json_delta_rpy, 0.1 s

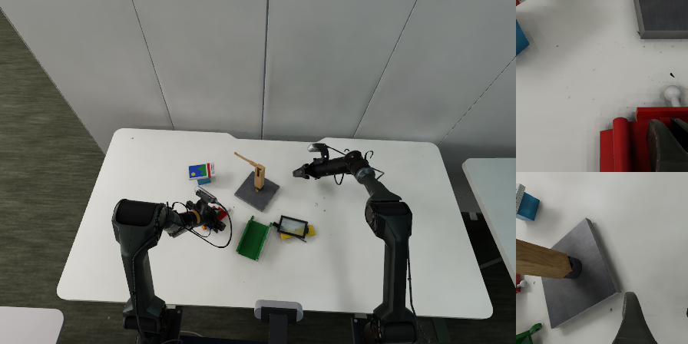R 525 -107 76, 19 72 -67, 46 -67 -59, 39. L 370 191 31, 53 -43 -73, -56 -82 8, 7. Camera -80 48 1042, 53 0 -85, 4 -100 3

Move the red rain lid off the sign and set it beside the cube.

{"left": {"position": {"x": -0.2, "y": -0.1, "z": 2.4}, "rotation": {"roll": -0.1, "pitch": -0.2, "yaw": -0.3}, "grip": 0.00}}
